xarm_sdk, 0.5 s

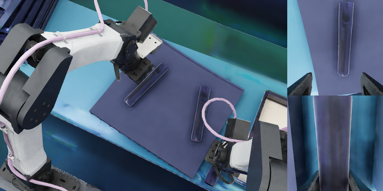R 276 -188 36, 18 -3 -98, -9 -100 2, 31. L 378 149 174, 20 -7 -98, -29 -96 1, 57. Camera 65 -25 959, 30 14 -94, 43 -90 0
right.set_servo_cartesian([275.8, -188.2, 36.0, 178.9, -10.2, -4.8])
right.set_gripper_position(294)
left.set_servo_cartesian([377.8, 148.8, 174.2, 179.7, -12.3, -17.0])
left.set_gripper_position(542)

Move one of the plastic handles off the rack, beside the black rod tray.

right.set_servo_cartesian([281.5, -183.8, 31.0, 180.4, -10.8, -4.1])
right.set_gripper_position(193)
left.set_servo_cartesian([394.4, 134.5, 145.0, 180.0, -11.3, -18.3])
left.set_gripper_position(535)
